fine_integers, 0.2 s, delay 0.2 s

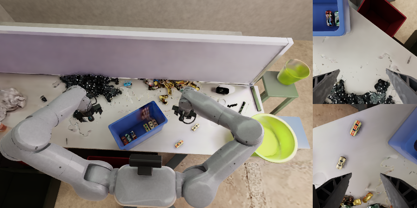R 395 -185 224, 1 0 -100, 31 95 1, 50. L 351 357 261, 0 0 -100, -57 82 0, 82. Camera -13 -34 1224, 44 1 -90, 5 -100 1
39542,-18516,22422,4929,30938,66,4990,35139,35656,26053,-9371,29982,-10,8195

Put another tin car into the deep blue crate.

40813,-26912,13430,9313,30053,18,4968,35140,35643,26064,-9371,29978,-24,8256
